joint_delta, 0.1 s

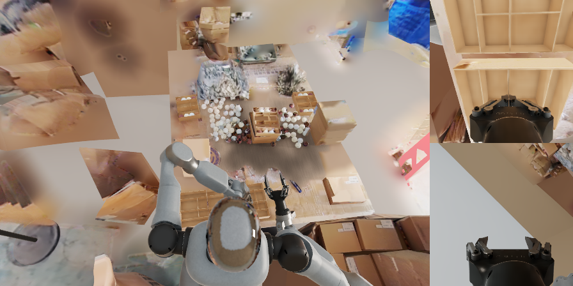R joints -109 33 14 123 149 -16 -56, 353 -220 359, 85 30 44, 10 73 -68, 79. L joints 161 82 -83 -104 79 -26 22, 303 -160 46, 7 -41 -91, 98 18 -1, 2. Camera -108 40 1422, 51 3 -86, 7 -100 0

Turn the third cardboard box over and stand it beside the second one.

R500500500500500500500501 L499495515497505514496498
